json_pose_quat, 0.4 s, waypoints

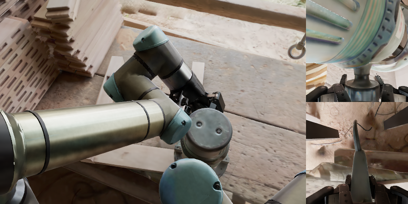R 156 -37 170, 10 -6 -99, 17 98 -5, 35. L 395 -84 147, -23 -59 -78, 13 77 -62, 53. Camera 71 -1 768, 50 14 -85, 14 -99 -8
{"right": {"position": [0.156, -0.037, 0.170], "rotation": [0.051, 0.082, 0.995, -0.027], "gripper": 0.035}, "left": {"position": [0.395, -0.084, 0.147], "rotation": [0.090, -0.098, -0.937, 0.322], "gripper": 0.053}}

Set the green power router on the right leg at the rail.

{"right": {"rotation": [0.052, 0.082, 0.995, -0.027], "gripper": 0.000}, "left": {"position": [0.395, -0.086, 0.150], "rotation": [0.088, -0.101, -0.936, 0.326], "gripper": 0.012}}
